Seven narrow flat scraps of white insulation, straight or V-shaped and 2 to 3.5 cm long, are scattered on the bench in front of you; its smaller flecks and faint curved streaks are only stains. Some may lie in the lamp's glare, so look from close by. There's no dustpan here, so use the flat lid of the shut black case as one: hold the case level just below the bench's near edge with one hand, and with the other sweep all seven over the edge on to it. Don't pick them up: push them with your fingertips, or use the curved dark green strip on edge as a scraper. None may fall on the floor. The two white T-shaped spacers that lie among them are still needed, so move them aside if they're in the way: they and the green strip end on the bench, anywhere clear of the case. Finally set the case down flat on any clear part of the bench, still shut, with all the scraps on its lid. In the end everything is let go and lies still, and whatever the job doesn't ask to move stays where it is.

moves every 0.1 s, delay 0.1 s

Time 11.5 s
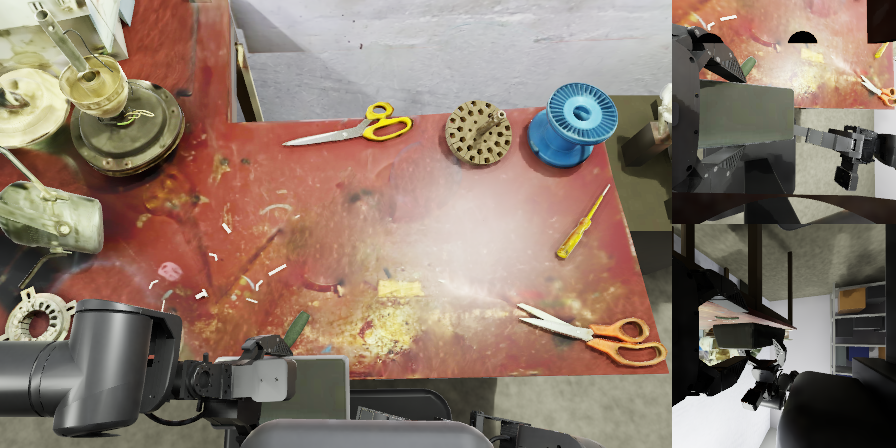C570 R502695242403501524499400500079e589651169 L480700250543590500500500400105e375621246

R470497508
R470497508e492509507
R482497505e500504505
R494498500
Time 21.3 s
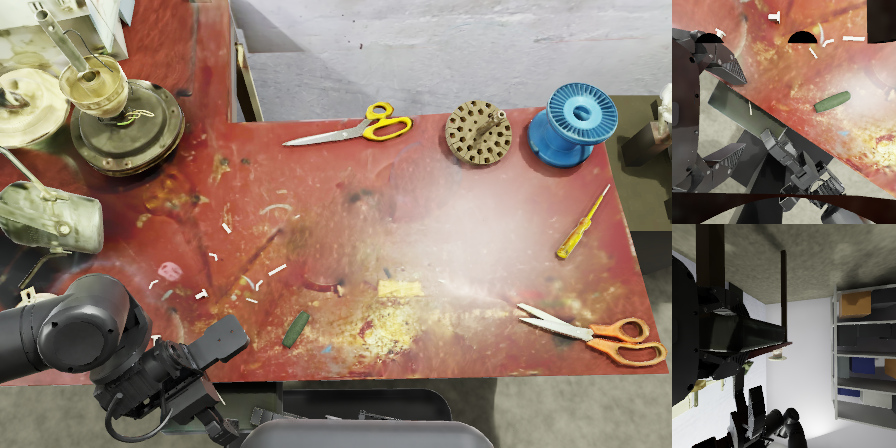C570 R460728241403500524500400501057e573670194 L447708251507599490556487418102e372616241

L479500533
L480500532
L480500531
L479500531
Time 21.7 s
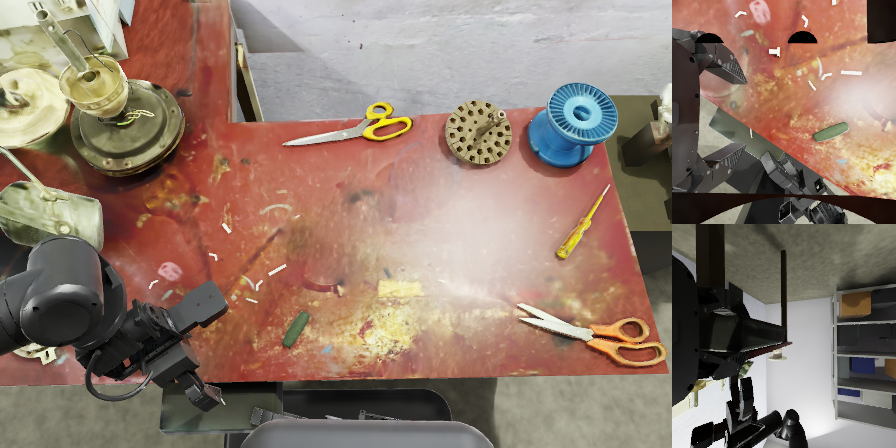C570 R460728241403500524500400501057e573670194 L440709261507599490556488418102e371614241

L479500531
L480499530
L480499529
L480500529
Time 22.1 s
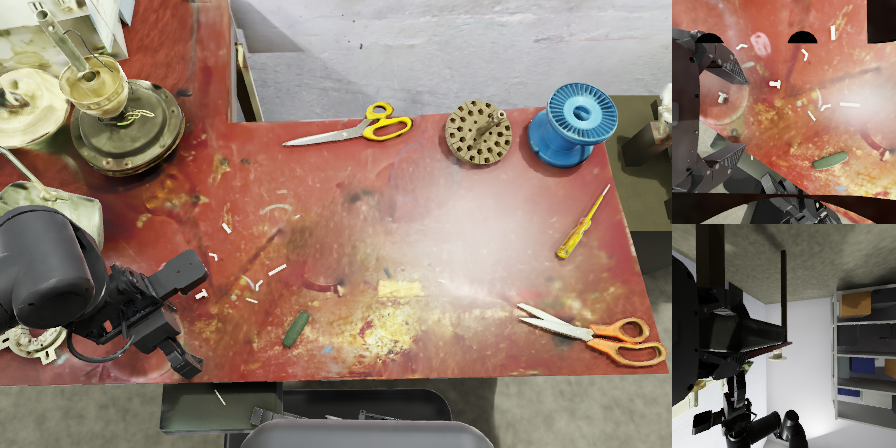C570 R460728241403500524500400501057e573670194 L430709275507599490556488418102e371613241

L488500517
L490500514
L488501517
L488501519
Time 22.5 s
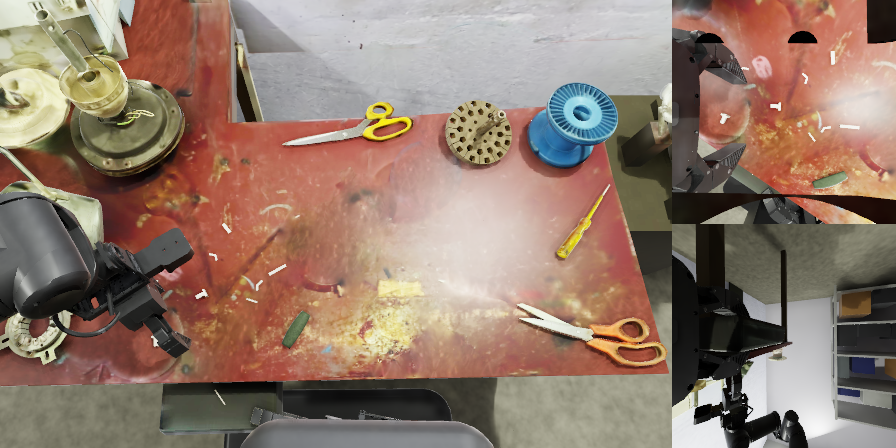C570 R460728241403500524500400501057e573670194 L425709282507599491556489418102e371612241

L493500509
L494500508
L494500509
L494500509
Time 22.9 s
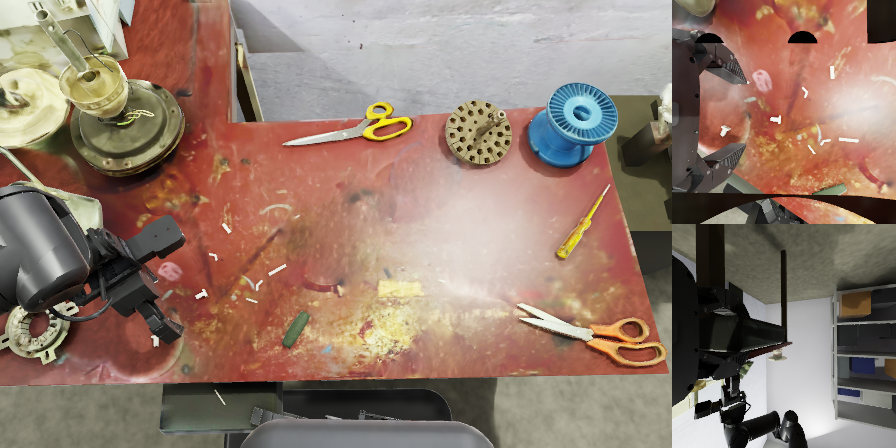C570 R460728241403500524500400501057e573670194 L422709286507599491556488418102e371612241

L495500508
L495500508
L496501507
L496501507
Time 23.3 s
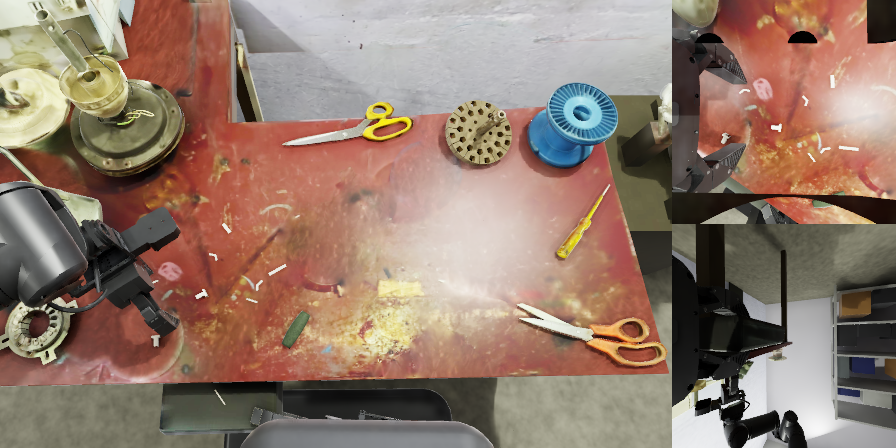C570 R460728241403500524500400501057e573670194 L420710289507599491556489418102e371612242

L496500506
L498500504
L499500502
Le500495502
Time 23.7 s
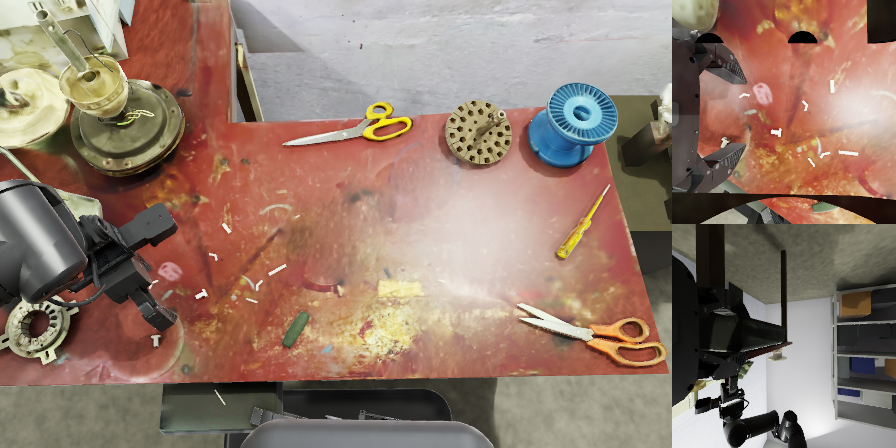C570 R460728241403500524500400501057e573670194 L419710290507599491556489418102e371612242

hold
L499499502
hold
hold
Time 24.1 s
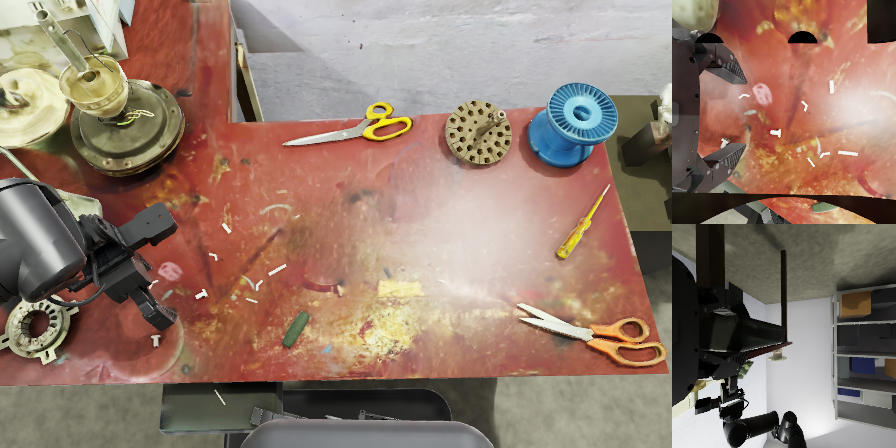C570 R460728241403500524500400501057e573670194 L419710290507599491556489418102e371611243

hold
hold
hold
hold
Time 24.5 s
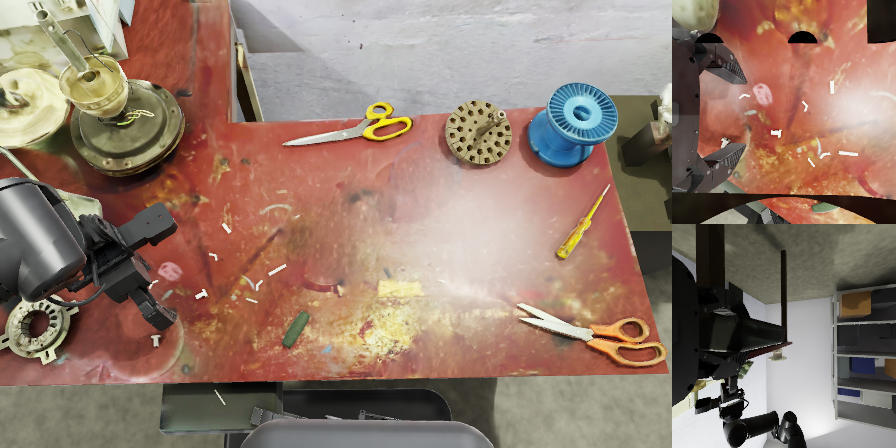C570 R460728241403500524500400501057e573670194 L419710290507599491557489418102e372611243

L500507500
L500514500
L499514498
L499510497
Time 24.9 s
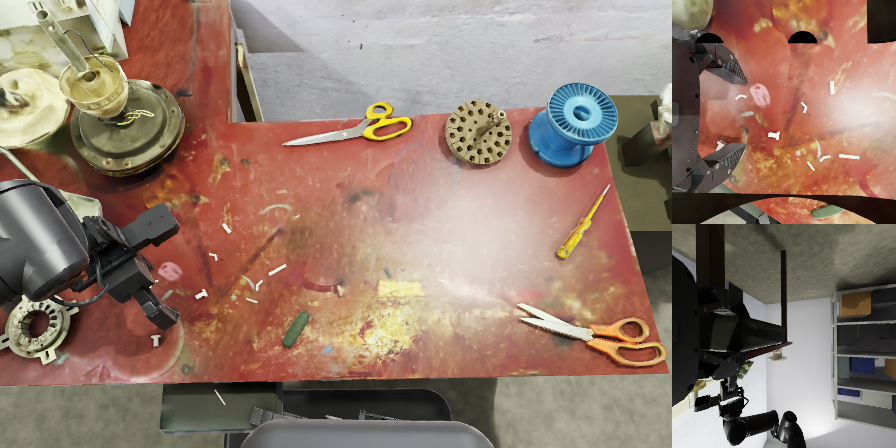C570 R460728241403500524500400501057e573670194 L419713291507599491557489418102e372611243

L503505493
Re506500505 L508502487
Re506500506 L513501479499502500500
L515501474
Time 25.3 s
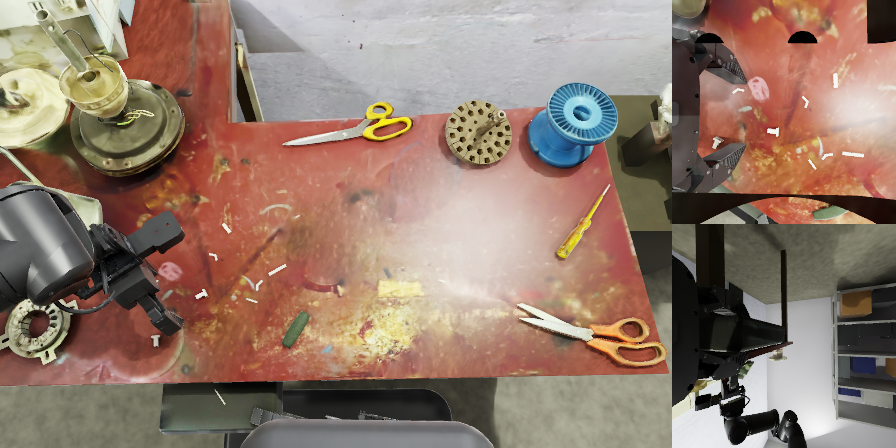C570 R460728241403500524500400501057e574670195 L421714288507599492556489418103e372612243

L517500470
L517500470499502500500
L517501469
L517501469500502500500
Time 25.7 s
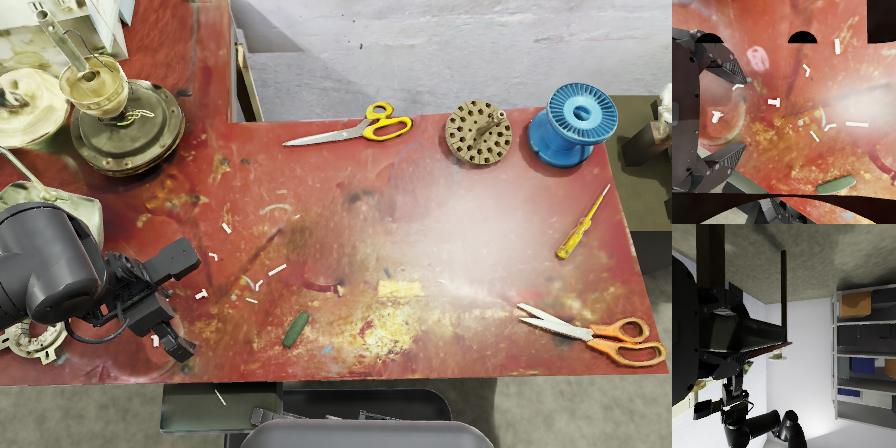C570 R460728241403500524500400501057e575670195 L429714276506599491555489417103e371613241

L517500468499503500500
Re505500505 L518500468
Re506500506 L517501470500502499500
L517501470
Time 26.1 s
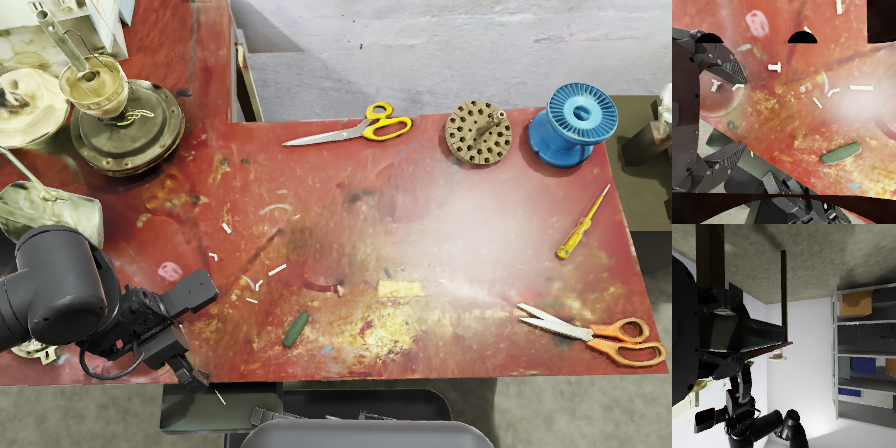C570 R460728241403500524500400501057e575670196 L435714265506599491553489416103e371614241

L514501470499502500500
L513501473
L512500477
L510500479499502500500
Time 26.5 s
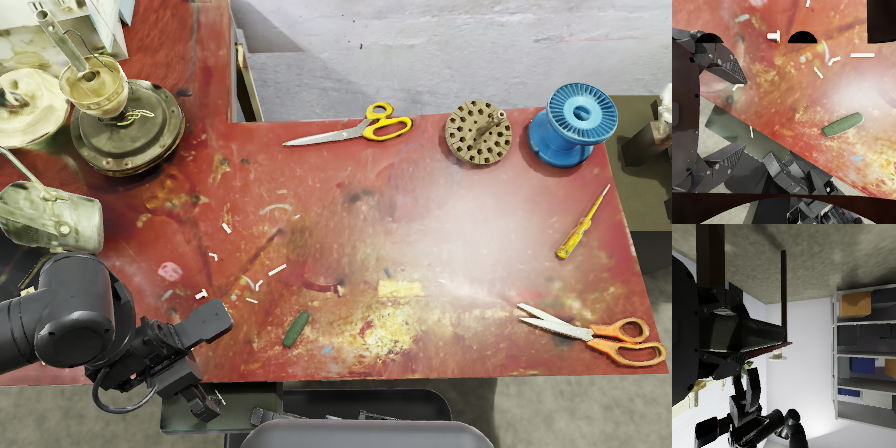C570 R460728241403500524500400501057e576670197 L441715255506599492552490415103e371615240

L509501481
L510501481
L509500481499501499500
L509500481
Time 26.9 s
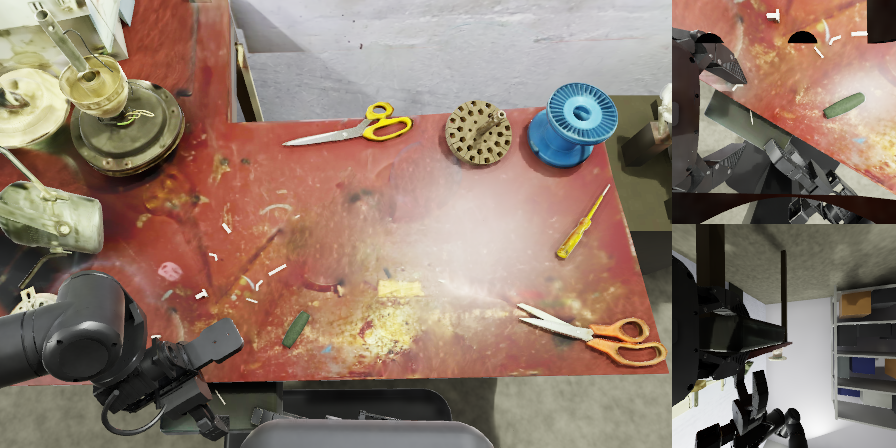C570 R460728241403500524500400501057e576670197 L444715249506600492550490414103e372617240

L508500481498502500500
Re505500505 L508501481
Re505500506 L509501481
L509500479
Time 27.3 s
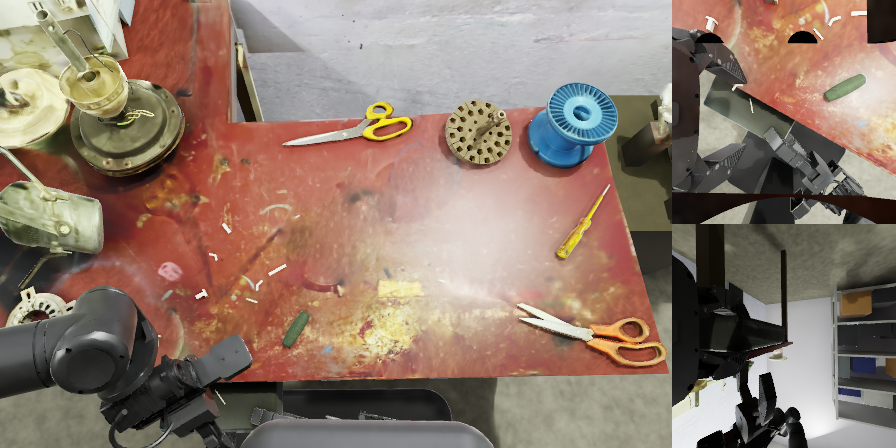C570 R460728241403500524500400501057e576670197 L447715244505600492549490413103e372618241

L506491485
L502482492
L500485515
L500491532
